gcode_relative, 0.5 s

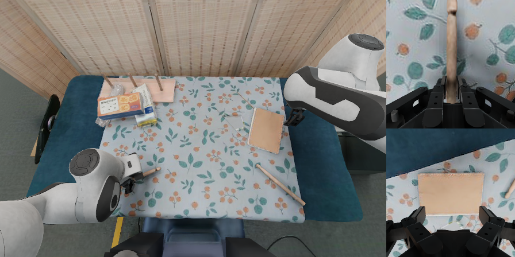R 583 -348 178, -1 0 -100, -96 29 1, 85. L 328 271 42, 0 0 -100, -91 -42 0, 16. Camera 254 3 766, 40 3 -92, 5 -100 -1

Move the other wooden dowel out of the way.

T1 G91 G1 X0.3 Y-0.1 Z-0.5 A0.0 B0.0 C0.0 S84.8
T2 G91 G1 X-0.1 Y-0.1 Z-2.8 A0.0 B0.0 C0.0 S0.1
